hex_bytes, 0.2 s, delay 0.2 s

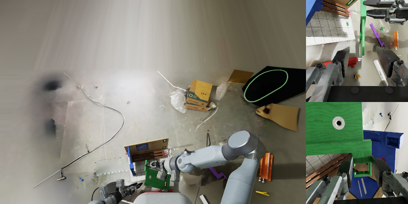R -49 1329 306, -71 69 12, -69 -72 5, 32. L -105 1309 201, 64 58 50, 71 -70 -10, 45. Camera 1564, -1 87 50, 100 2 0

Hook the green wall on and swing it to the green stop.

7FB82881D8158097C6FFF8008008008008008008D9
